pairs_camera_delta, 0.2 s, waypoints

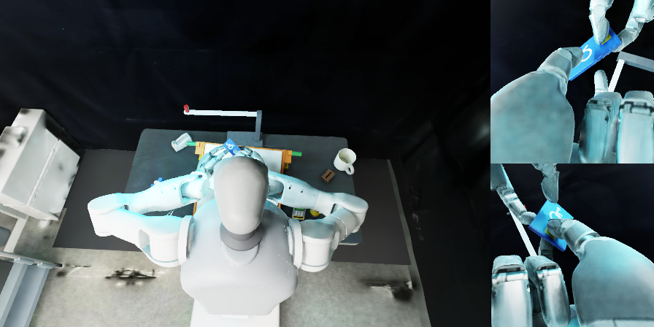R -45 -61 1160, -89 -43 -14, 0 31 -95, 1, tips -39 -91 193, -39 -98 192, -24 -78 97, -3 -79 92, 16 -86 81. L -79 -58 1158, 88 -48 -7, -10 -32 94, 27, tips -45 80 194, -44 117 194, -24 80 99, -4 81 93, 14 86 82. Camera 1281, 1 -47 -88

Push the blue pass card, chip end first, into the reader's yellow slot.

R: position x=+0 y=+0 z=+0 grip=-1 thumb thumb_x=+0 thumb_y=+0 thumb_z=+0 index index_x=+0 index_y=+0 index_z=+0 middle middle_x=+0 middle_y=+0 middle_z=+0 | L: position x=+9 y=-4 z=-1 grip=-1
